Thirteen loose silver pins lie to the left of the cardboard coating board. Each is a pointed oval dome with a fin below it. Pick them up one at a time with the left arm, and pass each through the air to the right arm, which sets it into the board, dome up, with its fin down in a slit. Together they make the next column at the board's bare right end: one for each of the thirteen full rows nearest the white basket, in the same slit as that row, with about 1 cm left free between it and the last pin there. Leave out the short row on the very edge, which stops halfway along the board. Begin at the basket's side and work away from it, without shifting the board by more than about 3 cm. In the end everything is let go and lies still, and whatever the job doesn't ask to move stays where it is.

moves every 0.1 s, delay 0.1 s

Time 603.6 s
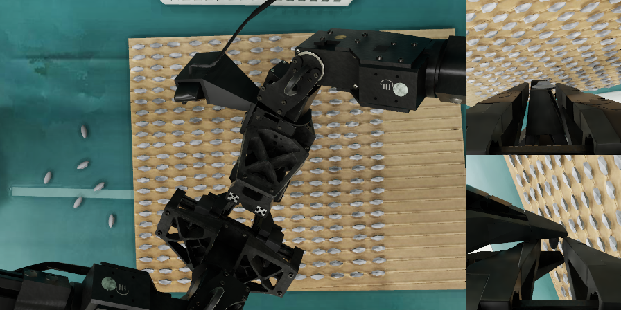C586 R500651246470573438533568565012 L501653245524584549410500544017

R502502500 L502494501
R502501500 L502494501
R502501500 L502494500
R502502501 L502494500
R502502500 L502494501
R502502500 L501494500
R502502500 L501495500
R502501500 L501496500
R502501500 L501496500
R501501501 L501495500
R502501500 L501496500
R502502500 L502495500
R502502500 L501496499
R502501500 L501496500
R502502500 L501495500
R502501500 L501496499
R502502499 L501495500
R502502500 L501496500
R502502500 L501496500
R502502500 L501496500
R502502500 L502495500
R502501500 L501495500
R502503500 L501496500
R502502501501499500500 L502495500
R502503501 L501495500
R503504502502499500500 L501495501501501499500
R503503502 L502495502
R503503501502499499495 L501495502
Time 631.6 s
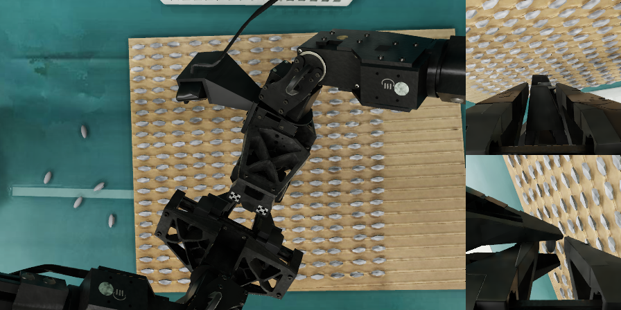C586 R500652246470573438533569565014 L501653245525583550411501545017

R499499500499500500495 L498502497
R499499500500500501495 L498501497
R498500501500500501495 L498501498
R499500501500500500495 L498502498
R500500501500500500495 L498501498
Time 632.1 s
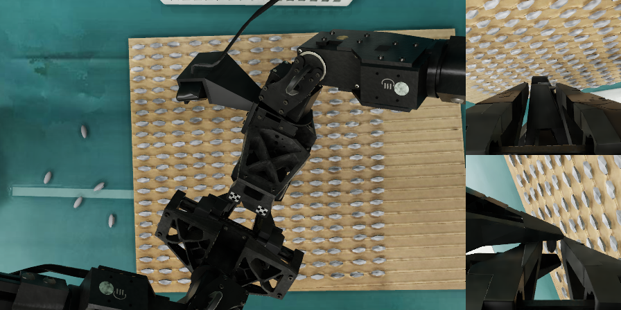C586 R500652246470572438534569564008 L501652245525583549410501545017

R499499501500500500495 L498502499
R499500500500500500495 L498501498
R499499501500500501495 L498502498
R499500501500500500507 L498501497
L498502498
L497502499
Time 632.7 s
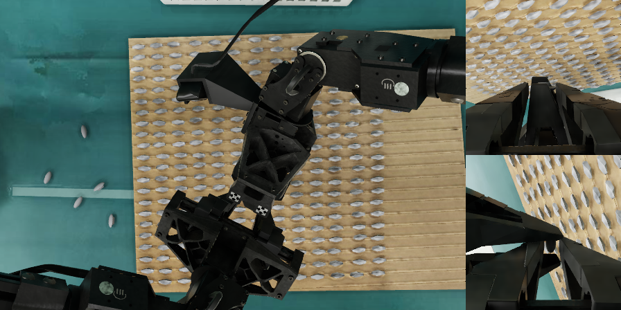C586 R500652246470572438534569564006 L501652245525583549410501545017

L497502498
L498502499
L498501498
L498501498
L498501499
L498502498
L498502499
L498501498
L499501498
L499501498
L498501498
L498501499
hold
L498501498
L499501498
L499501498
L498501498499500501514
L499501498499500500512
L499500498499500500506
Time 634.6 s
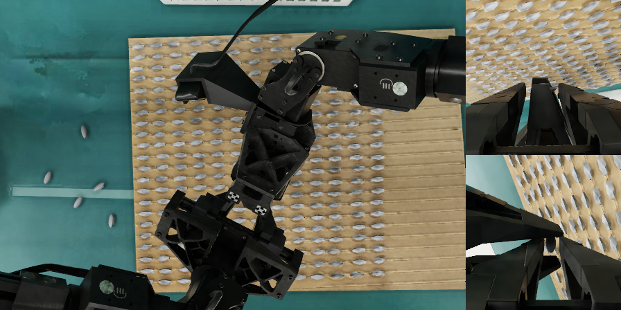C586 R500652246470572438534569564006 L501653245525584549411500545025

hold
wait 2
R501496503 L499496497
R502491507500500501500 L500493495500501499500
R509489514501499500500 L495493495500499500500
R516487520503499499500 L490493493499498500500
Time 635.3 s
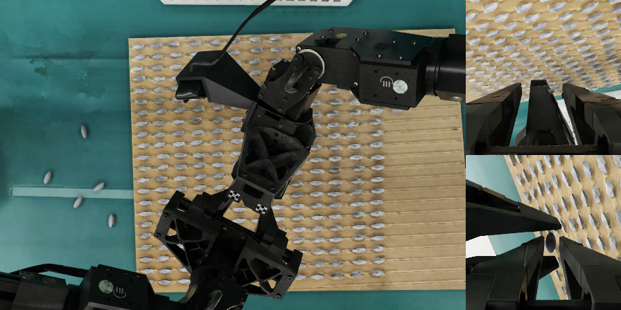C586 R500651247471572438534569564006 L500652245524584549410500544029

R525489524506496499500 L484496495498493500500
R532494526508494498500 L479499496498490501500
R525498517506495498500 L482503498499492502500
R527504516508494497500 L480505500499491502500
R532508518510492496500 L476508501498488502500
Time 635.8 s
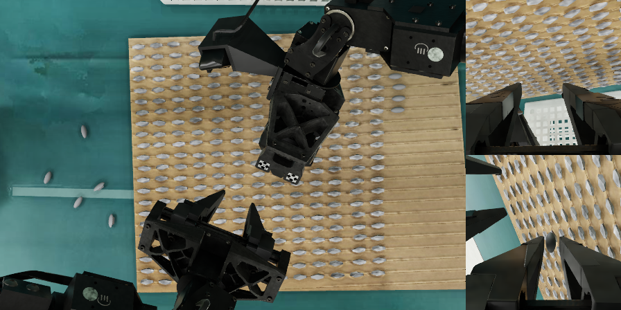C586 R509649256476578443532562571006 L495651244519585549406501535029

R535508519510492496500 L474509501498488502500
R537510521511492496500 L472509502498486502500
R539512521513491496500 L470511504497484502500
R535511517512491497500 L472510504498485502500
R536511516513490497500 L470510503497485502500
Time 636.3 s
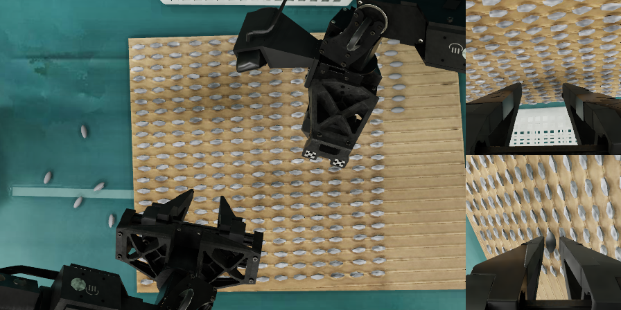C586 R522654264487588454525548584006 L486654245508587548401501515029

R538513516514490497500 L467511504497483502500
R531511512511492497500 L472510504498486502500
R533513509513491498500 L470511506498484502500
R538516508515488497500 L465513505497481501500
R539517506517487498500 L461513505496479501500
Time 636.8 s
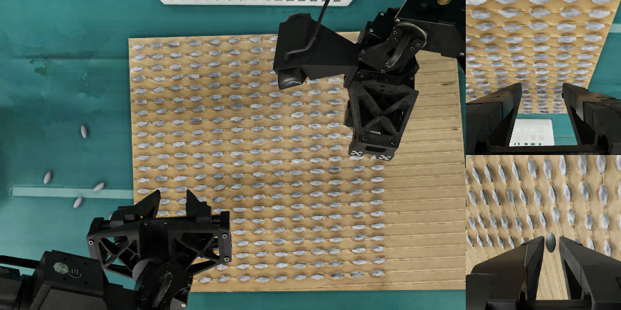C586 R536659270495595471515530594006 L475657245497589545400501492029

R539518502517486498500 L460515506496479501500
R533517499516487499500 L459515506497478501500
R529517498513490499500 L459515505497478501500
R522517498509493498500 L460514504497478501500
R517518498506495498500 L461515504497479501500
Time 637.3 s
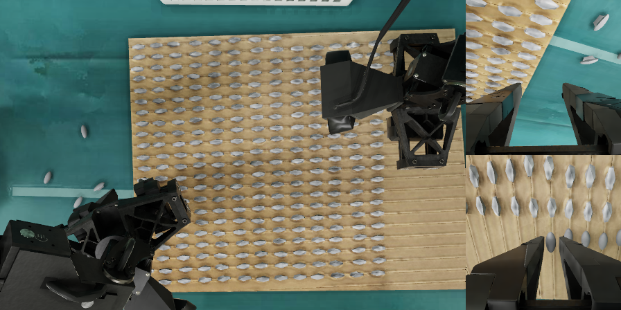C586 R548665272499600492499508600006 L459662247485592537408501460029

R512513498503497498500 L472511503498486501500
R509510497501498498500 L476511503498489501500
R507508497 L475513503499489501500
R507508497 L480511503499491502500
R507508497500499497500 L484513502500494503500
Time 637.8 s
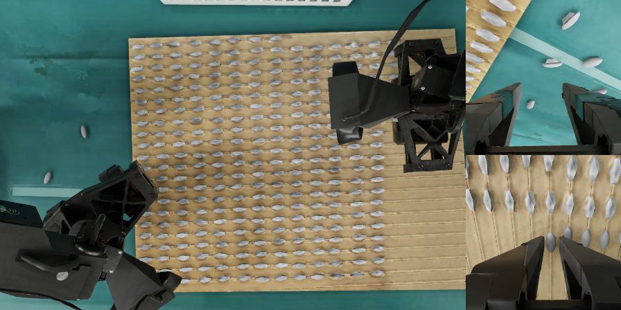C586 R550668272499600496496504600006 L450665248480593530418501443029

R507507497500499497500 L485515503500495503500
R508507496500499497500 L486516503500496503500
R507506497 L487513503501496504500
R505504497500499498500 L489512503501497504500
R503502498500499499500 L490511503501499504500
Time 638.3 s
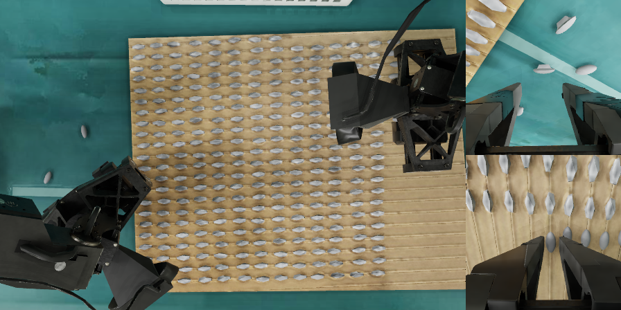C586 R550668272499600496496504600006 L448668248479594528421501439029

R502501498 L490511503501499504500
R503502498 L490510503501499504500
R503502498 L489508503501499504500
R503502499 L492505502501499503500
R502502498 L494503501501499502500
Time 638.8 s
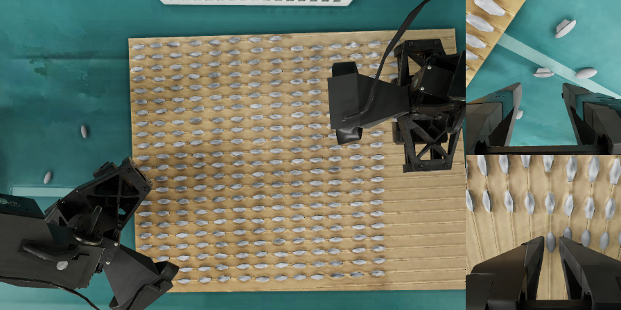C586 R550668272499600496496504600006 L448669248479594528421500439029

R502501499 L495503501
R503502499 L496503501
R503502499 L495503501
R502502499 L495503501
R502501499 L495504501
R502502498 L496503500
R502501498 L495503501
R502501499 L495504501
R502502498 L496503501
R502502499 L495503501
R502502498 L495504500
R502502499 L495504501
R503502499 L495503500
R503502499 L495503500
R503502499 L495503500
R502501498 L496504500
R502502498 L495504501
R502502498 L495503501
R502502498 L495504500
R503502499 L496503500
R503502499 L495504500
R503502498 L495503500
R502502498 L495503501
R503502498 L496503500
R502501499 L496503501
R502501499 L496503500
R502503499 L494506501501500503500
R502504499499500499500 L494508502501501504500
R503506498 L494511503501501505500
R503508499499499497500 L494514503502500505500
R503507500 L494512503502500504500
R503507500 L495511502501499503500
R501506500 L494513501501499503500
R502506500 L493512501501499504500
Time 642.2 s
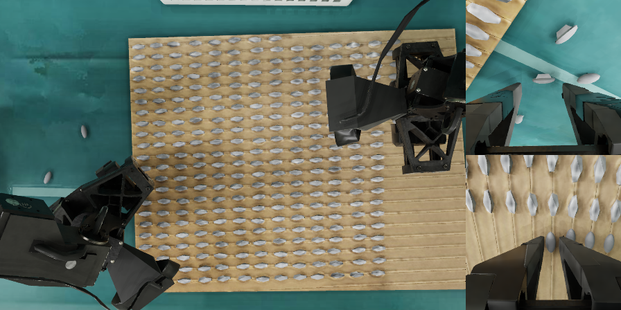C586 R550669272500600495495505600006 L447672249477593529420499440029

R502506500 L494511501501499504500
R503507499 L494510502501499503500
R503506499 L494508501501499503500
R503505499 L495507501501499503500
R503503499 L494507502501498503500
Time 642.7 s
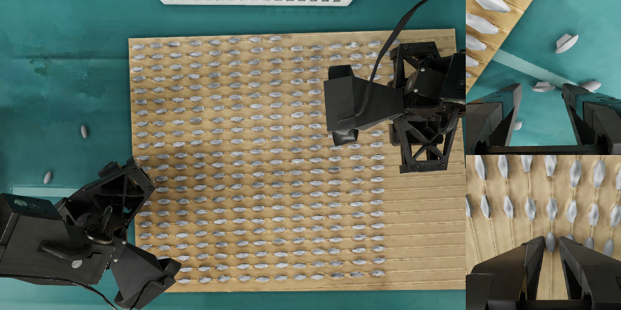C586 R550670272500600496495504600006 L447673249476592530420499440028

R503503499 L494507501501499503500
R502502500 L494507501
R503502499 L494507501
R502501500 L494507501
R502501500 L495507501
R502501500 L495507501
R502502500 L495507501
R502502500 L495507501
R502502500 L494507501
R502502500 L494507501
L495507501
R502501500 L494507501501499503500
R502501500 L495506501
R501501500 L495507501
L495507501
R502502500 L494507502
R502501500 L494507501
L494507501
L494507501501499503500
L495507501
L495507501
R502501500 L494507501
L495507501
L494506501
L494507501501499503500
L495507501
L495507501
L494507501
R500500500500500500514 L494507501501499503495
L495507501501499503495
R500500500500501500496 L494507501501499503494
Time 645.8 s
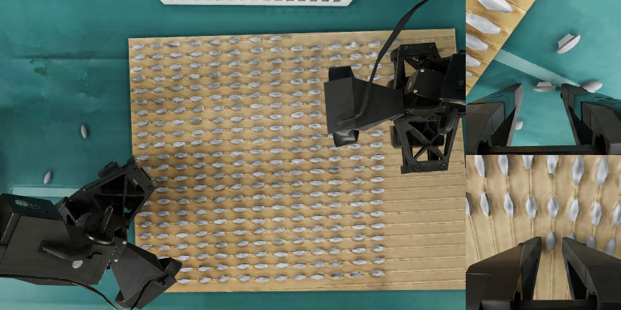C586 R550671272501600495495505600014 L447673249476592530420499439025

R500501500500501500494 L493507501500499503494
L493507500500499503494
L493507500500499503494
L492507499500499503494
L491507500500499503494
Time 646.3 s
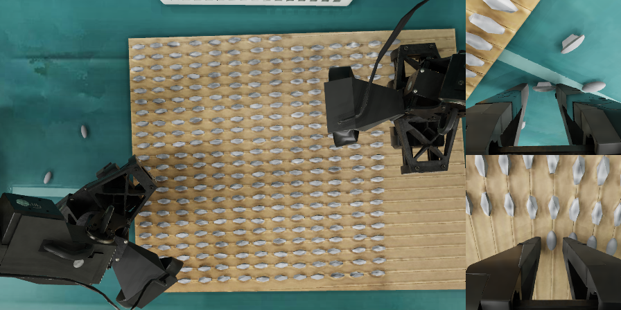C586 R551671272501600495495505600011 L448673249477592530420500440017

L492507500500499503495
L492507499500499503495
L492506499500499503507
L492506500500499503500
R499496500 L493501499
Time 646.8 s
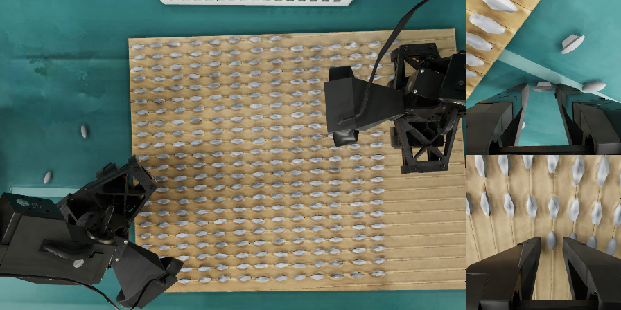C586 R551671272501600495495505600011 L448673249477592530420500440017

R497490500 L495496498499499502500
R495482500499500501500 L499487497500501501500
R490473502499501502500 L503480497500503500500
R483472501496503503500 L509483496501507501500
R479476499493505502500 L514488496501511503500
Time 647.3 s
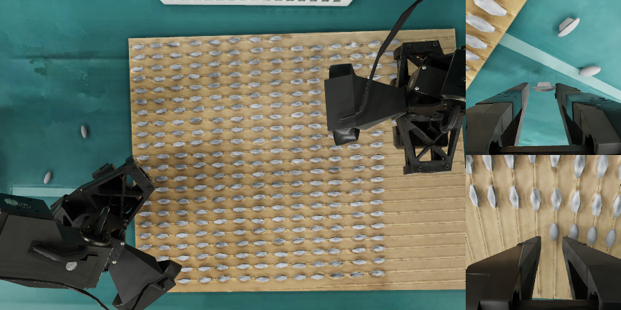C586 R550667271503600493497507600012 L448669249477592530420499441017

R472479497489508502500 L521492496502516503500
R467482495487509502500 L525495496502518503500
R463482493486511503500 L529498494502520502500
R461483492485511504500 L531498494502521502500
R459482489484511504500 L532498495503521502500
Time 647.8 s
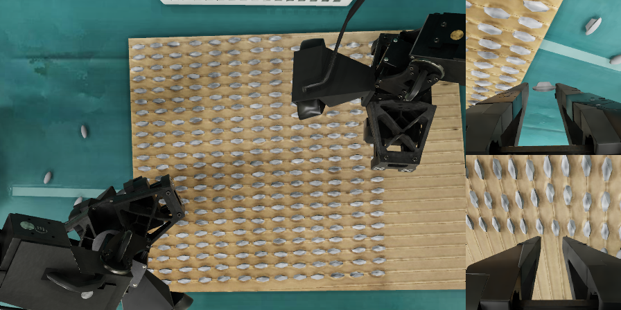C586 R538660268499596474511526596012 L461663247486592537406499466017

R459482487484512504500 L531498494503521502500
R458481485485511505500 L531498494503520502500
R458481482486510506500 L530498494502519501500
R469484486490506505500 L521501496501513501500
R469483485491506506500 L520501496502514501500
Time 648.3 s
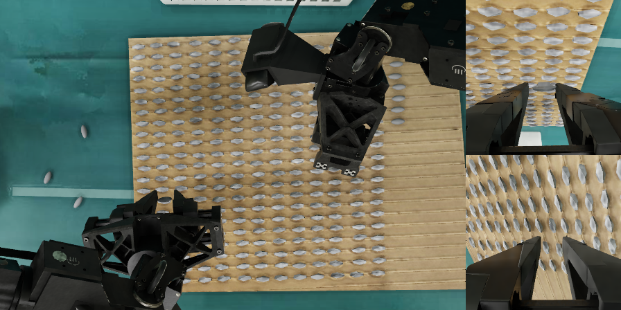C586 R524656262491589456524545586012 L474660245497591542400500493017

R464482481490507507500 L524501495502516501500
R469484482491506506500 L520502495502513501500
R467483481491506507500 L521501494502514501500
R465482480490506507500 L523500494502515501500
R468483482492505507500 L520501495501513500500
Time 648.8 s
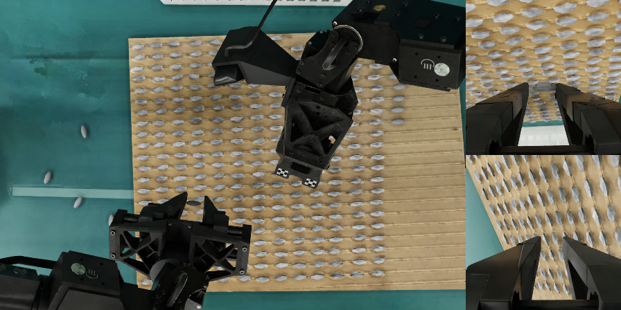C586 R511653255480581445532559574012 L485658243507590543401500517017

R471484482493504507500 L521501496501513500500
R474486483494503506500 L521501497501513501500
R477486485494503506500 L521501497502512501500
R484487489496501505500 L513502499501507500500
R486489491498501505500 L510503499501506500500
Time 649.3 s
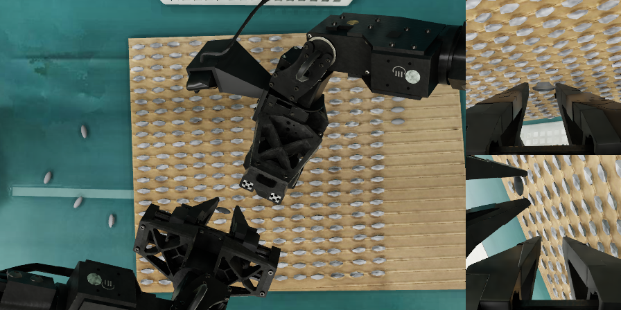C586 R504652249473575439534566567012 L493656242516589543406500533017

R487490492499500505500 L510503500501506501500
R488491490499500504500 L510503499501506501500
R488490490498500504500 L510503500501505500500
R490491492499499504500 L508504500500504500500
R491492493500498504500 L508503501500504500500
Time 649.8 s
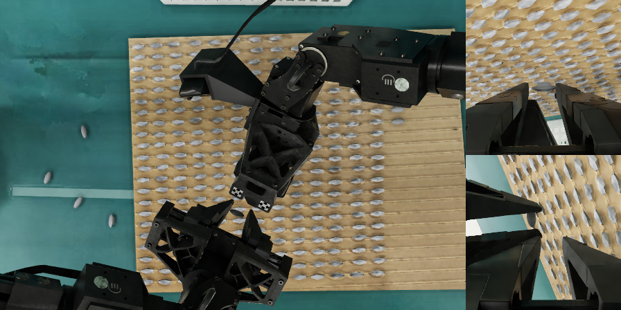C586 R501653247471573438535568564012 L497655241520589542409501542017

R492490495500498504500 L505505501
R493488496500498505500 L503505501
R495489497500499504500 L501503501
R498491498500499503500 L500501500
R498491498
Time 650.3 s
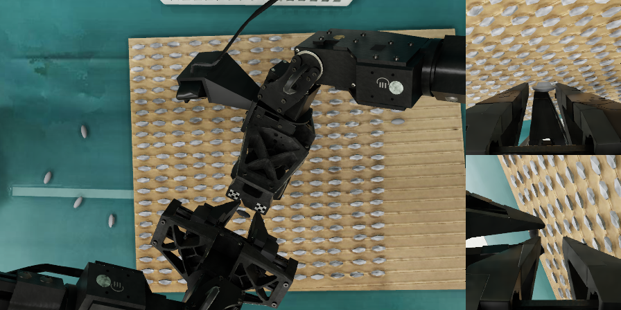C586 R500653246471573438535568564012 L499655241522589541411501545017

R498491498 L500502500
R498491498 L500502500
R498491498 L500502500
R498492498 L500503499
R498491499 L500503500
R498491499 L499503500
R498492498 L500503501
R498491498 L499504500
R498492498 L499504500
R498492498 L499504500
R498492498 L499503500
R498491498 L499504500
R498493499 L500503500
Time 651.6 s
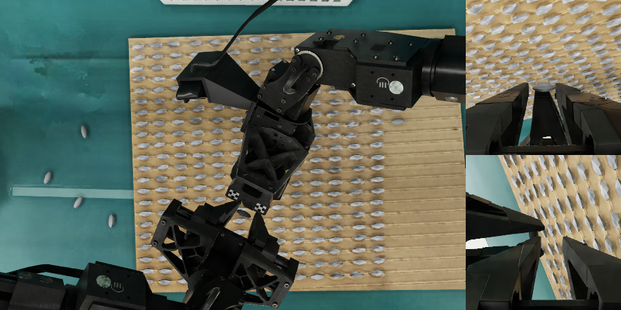C586 R500653246470573438535569564012 L499654241522589541411501545017

R499493499 L500502499
R499493499 L499503500
R498492498 L500504500
R498492498 L499504500
R498492499 L500504499
R498492498 L499503500
R498493499 L499503500
R498492499 L500503500
R499493499 L499504500
R498492500 L500503500
R498493499 L499504500
R499494497499499502500 L499501501
R499494496497499502500 L499499501501500500500
R498493495497498503500 L501497504502499499500
R499493495497498503500 L501497506503499499500
R499495497 L502496507504499498500
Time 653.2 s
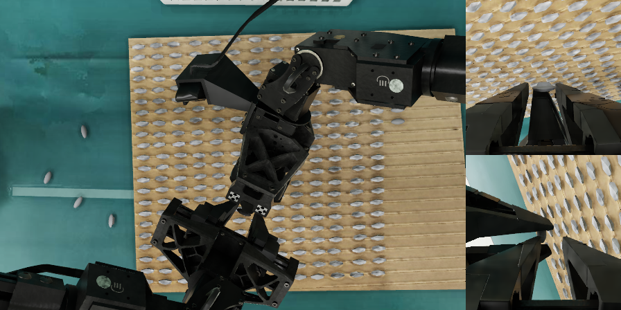C586 R500652245469570435532571563012 L499654242522588543411500545017

R499497499499500500500 L503494507504499497500
R500498500 L503495506503499497500
R500498500 L502496505503499498500
R499498500 L502496505503499498500
R499498500 L501497504
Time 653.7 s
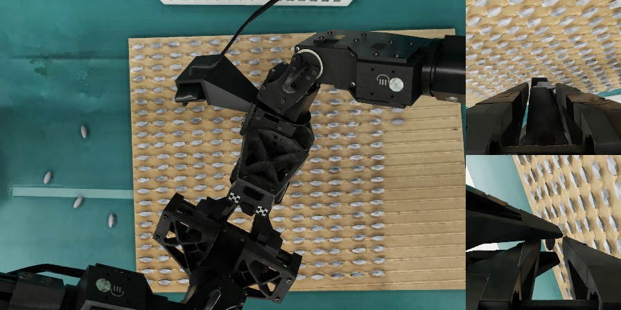C586 R500651245469570435532572562012 L500652244524585547411501545017

L500498502
R500498500 L499499502
L499499503
L500499503
R499498500 L500499502
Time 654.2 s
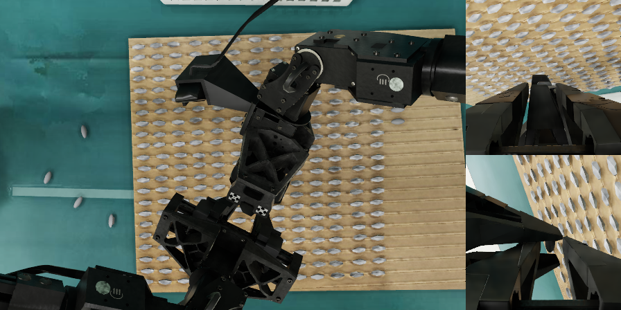C586 R500651245469569435532572562012 L500652244525585547410501544017

L500499502
L500499502
R500498500 L499500502
L500499502
R499498500 L500499502
L500499502
L500499502
L500499502
L500499503
L500499502
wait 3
R500499500499500501495
R500499499499500501495
R500500500500500500495
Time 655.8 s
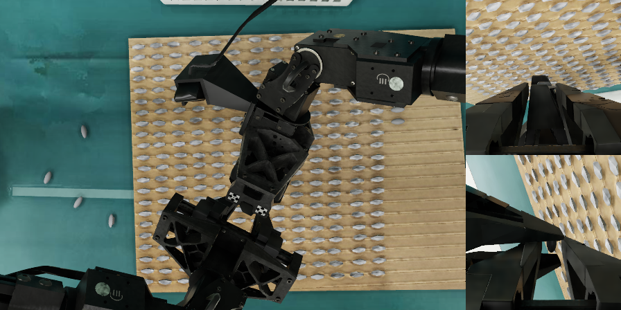C586 R499651245469569435532572562008 L500652244525584548410501544017

R500500500500500500495
R500500500500500500495
R500500500500500500495
R500500499500500500507
hold
hold
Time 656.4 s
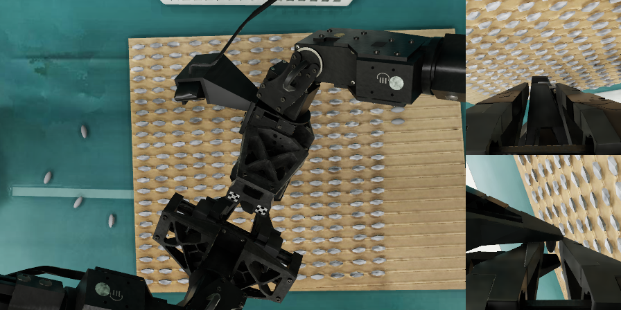C586 R499651245469569435532572562006 L500652244525584548410501544017

hold
hold
hold
hold
hold
hold
hold
hold
hold
L499501501
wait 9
L500500501500500500514
L500501500500500501512
L500499499500501500506
R501501502 L499501493
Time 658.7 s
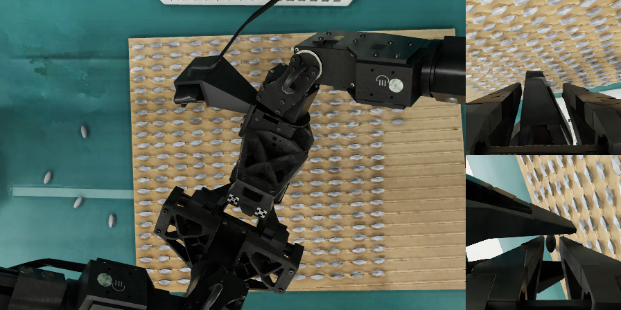C586 R499651244469569434531572561006 L501652246524584549409501542029

R501500502 L499500493
R501501502 L499500493
R500496508501501501500 L500497488499503500500
R500491514 L500494483499503499500
R509489520502500500500 L498492482499502500500
R516488525503499499500 L494491481498500500500
R525494531506497498500 L487495483497496501500
R533501533510495496500 L479501484496492503500
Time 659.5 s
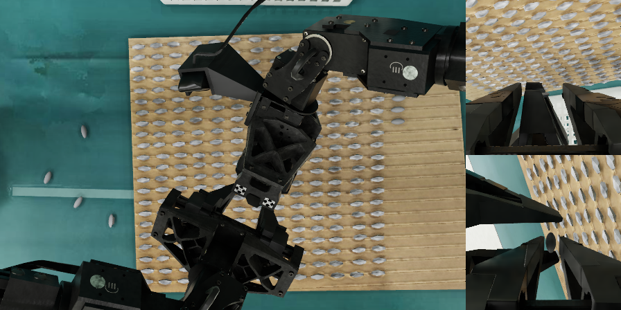C586 R502647248470570435530571564006 L500649246524585548409503540029

R526504526507497496500 L482505485497495504500
R525507522508495497500 L482506490497494503500
R530511522510493496500 L480507493496491502500
R533512522511493496500 L479507494495489503500
R535514525513493496500 L477508494495488503500
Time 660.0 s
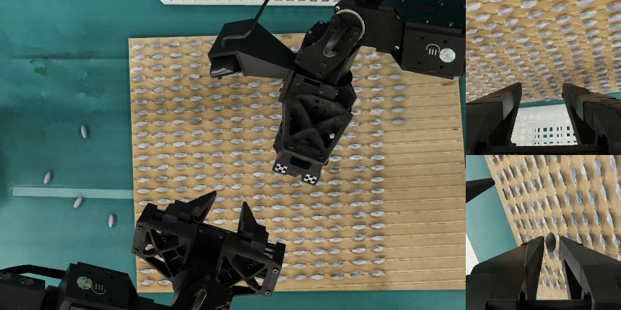C586 R514650257480580443527560575006 L493650243515588545404502527029

R537515525514492496500 L476509495494487503500
R533513522513493496500 L477508494495489502500
R535515520513493496500 L475510494494488502500
R537517517515490497500 L473510494493485502500
R530514514512492497500 L479509494494489502500
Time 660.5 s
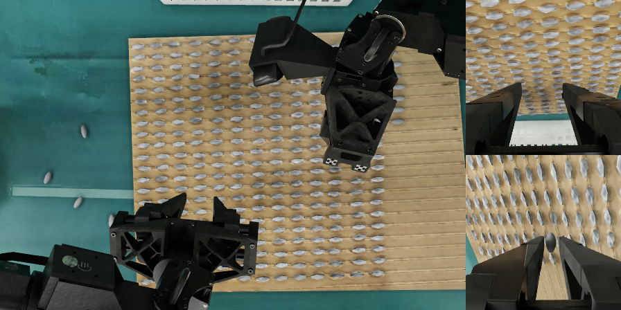C586 R528655264491590458519543588006 L484653244504592539400502505029

R530515512513492497500 L477509494494488502500
R535518511516490497500 L472511493493485501500
R527514507512492498500 L478509494495489501500
R526514504512492498500 L478510494495489501500
R531517502514491498500 L473512494493486501500
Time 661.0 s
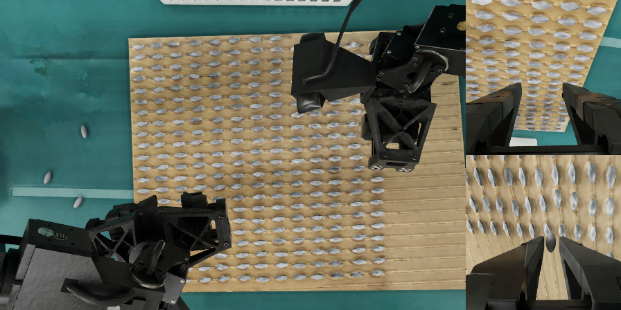C586 R540659268497597476508524597006 L475656244496595531401502483029

R530518501515491499500 L469512494492482500500
R527519501514491499500 L468513494492481499500
R520520501509494498500 L467513494492481499500
R517521502506496497500 L467513494492482498500
R511517502503499497500 L467514495493482498500
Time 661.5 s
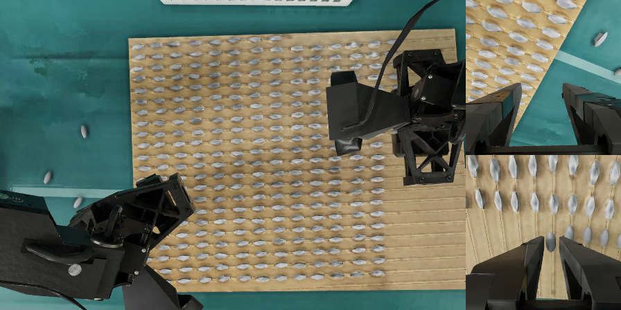C586 R549665268498600493496507600006 L463659244492598518411501455029

R508513501502500497500 L467514495493482498500
R506510501501500497500 L467514494493481498500
R505509501500500497500 L467515495493481497500
R503506502 L467515495494481497500
R502504503500500499500 L469514495495483497500
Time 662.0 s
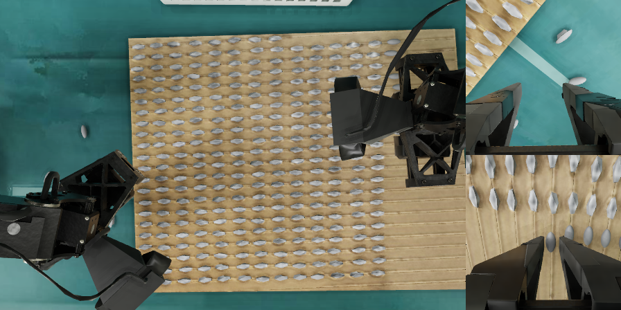C586 R550667268498600495495505600006 L449663244497600504432501426029

R502504502 L478511495496489499500
R502504503 L481512496497492500500
R503504503 L482513496497492500500
R502504503 L484512496498494500500
R503504503 L487513496499497501500
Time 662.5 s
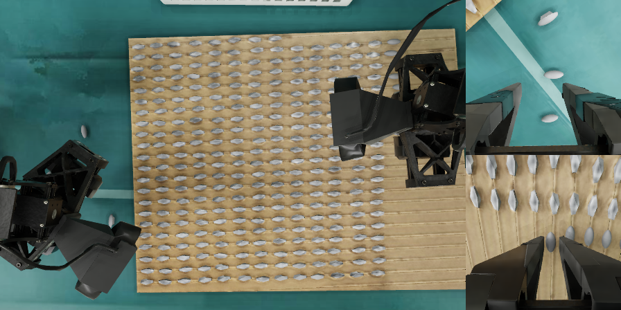C586 R550667268497600495495505600006 L443666244501600500445500417029

R503504503 L489514496500499502500
R503504503 L490515496500499503500
R503504503 L490514496500499503500
R502504503 L491514496500500504500
R503504503 L491514496500501504500
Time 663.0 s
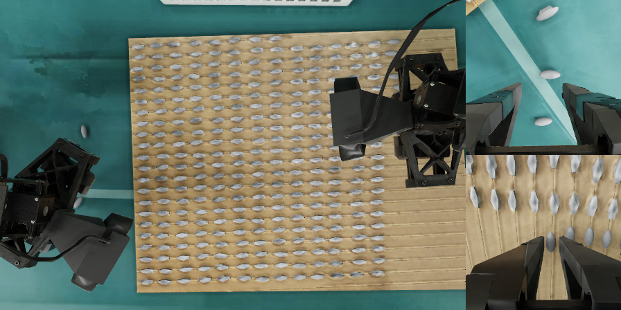C586 R550667268497600495495505600006 L441668244504600499449501414029

R503505503 L492512496500502504500
R502504503 L493510495500502504500
R503504503 L494508496500502504500
R502504503 L495506495500502503500
R503504503 L495506496500502503500
R503504504 L495506496500502503500
R503504503 L495506495500502503500
R503504503 L495506495500502503500
R503504503 L494506495500502503500
R503504503 L495506496500502503500
R503504503 L494506496500502503500
R503504502 L495506496500502503500
R503504502 L495506496500502503500
R502504502 L495506495500502503500
R503504501 L495506496500502503500
R502503501 L495506496500502503500
R503504501 L495506495500502503500
R502503501 L495506495500502503500
R502503501 L495506496500502503500
R503503502 L496506496500502503500
R503503501 L496506496500502503500
R503503501 L495506495500502503500
R503504501 L495506496500502503500
R503504501 L495506496500502503500
R502502501 L495506495500502503500
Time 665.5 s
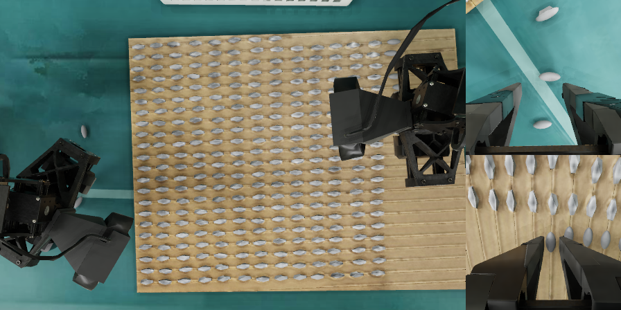C586 R550667268497600495494505600006 L441669244504600499449501414029

R502502501 L496506495500502503500
R502502501 L495506496500502503500
R502502501 L495506495500502503500
R502502501 L495506496500502503500
R503503500500501498500 L495508494499506503500
R503505500500502497500 L496509493498509504500
R503506499499502497500 L494513492498507505500
R502507499 L493515492498504506500
R501505499 L494513494499503505500
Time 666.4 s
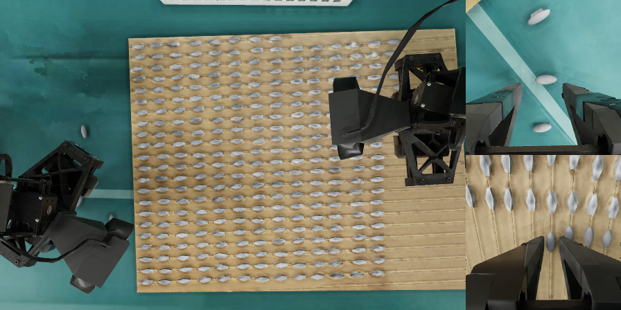C586 R551669268500600495495505600006 L441671243502600497444498417029

R502506500500501498500 L495512494499502505500
R501506500 L495514496500502505500
R501505500 L495513496500502504500
R501505500499500499500 L495511496500502504500
R501505500 L496510496500502503500
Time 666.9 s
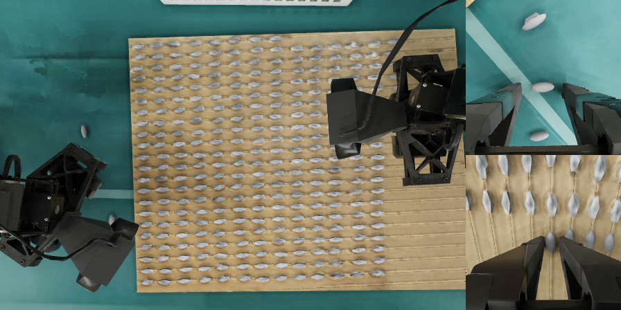C586 R551670268501600495496505600006 L440673242500600496445497417029

R501505500 L495509496500503504500
R501503499 L494508496500503504500
R501501500 L495508496500502503500
R501499500 L495508496500502503500
L495508496500502503500
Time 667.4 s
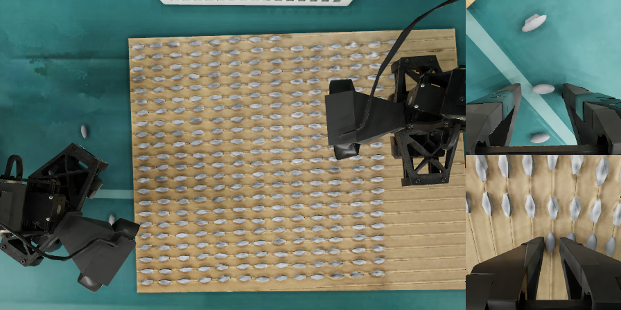C586 R551671268501600495495505600006 L440674243499600496444497417028

L495508496500502504500
L495508496500502503500
L495508496500502503500
L495508496500502503500
L495508496500502503500
L495508496500502503500
L495508496500502503500
L494508496500502504500
L495508496500502503500
L495508496500502503500
R498500501 L495508496500502503500
L495508496500502503500
L495508496500502503500
L495508496500502503500
L495508496500502503500
L495508496500502503500
L495508496500502503500
L495508496500502503500
R500500500501500501514 L494508496500502504495
L494508496500502504495
